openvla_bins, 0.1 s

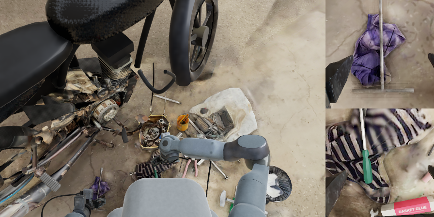R 6 302 1385, -9 48 87, 98 -9 15, 100. L -338 435 1296, 3 -6 100, 100 2 -3, 92. Camera 1475, 2 -48 -88

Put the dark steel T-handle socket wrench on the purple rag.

127 128 128 128 128 128 255 129 127 126 128 128 128 254
